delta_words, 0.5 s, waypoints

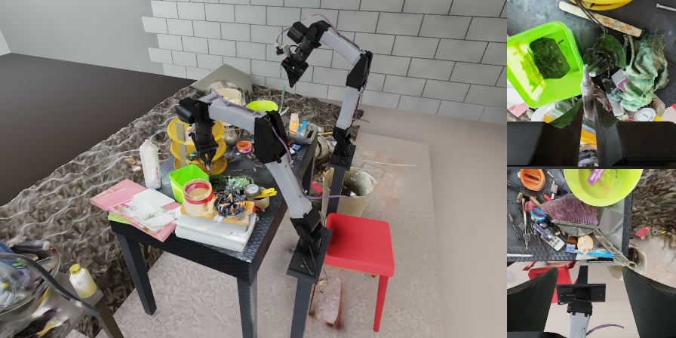R 182 491 1375, -45 87 20, 39 -1 92, 87. L -180 634 931, -14 93 34, 91 -1 41, 14. Camera 807, -1 58 81, 100 1 0

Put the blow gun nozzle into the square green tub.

R right 0 L left 71 down 58 near 19 tipnear 1 ccw 17 close 14
